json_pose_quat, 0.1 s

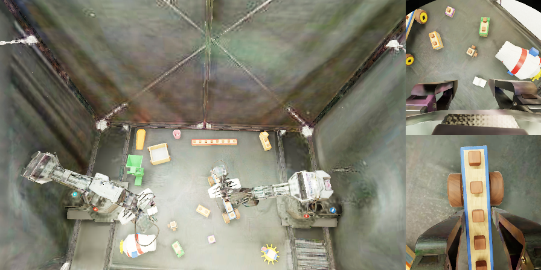R 90 -80 65, 47 17 -87, 37 -93 2, 31. L -74 223 228, -9 -29 -95, -69 71 -15, 51. Camera -219 11 1244, 44 0 -90, 3 -100 2
{"right": {"position": [0.090, -0.080, 0.065], "rotation": [0.039, -0.948, -0.186, -0.256], "gripper": 0.031}, "left": {"position": [-0.074, 0.223, 0.228], "rotation": [0.098, 0.364, -0.919, 0.119], "gripper": 0.051}}

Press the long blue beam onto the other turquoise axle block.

{"right": {"position": [0.089, -0.079, 0.067], "rotation": [0.040, -0.947, -0.188, -0.258], "gripper": 0.000}, "left": {"rotation": [0.097, 0.364, -0.919, 0.119], "gripper": 0.052}}
